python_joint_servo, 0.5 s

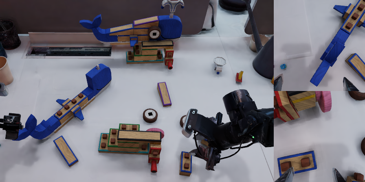R joints 9 91 59 -39 -26 -56, 325 -170 86, 20 49 -85, 94 -35 2, 46. L joints 13 73 60 -41 9 14, 338 347 167, 57 -4 -82, -7 -100 0, 72. Camera 6 2 707, 64 0 -77, 1 -100 1
right.servo_j([0.162, 1.586, 1.038, -0.676, -0.451, -0.978])
right.gripper.move(0.046)
left.servo_j([0.223, 1.271, 1.050, -0.708, 0.162, 0.240])
left.gripper.move(0.072)

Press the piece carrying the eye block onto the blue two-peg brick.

right.servo_j([0.213, 1.661, 1.122, -0.503, -0.358, -0.651])
right.gripper.move(0.045)
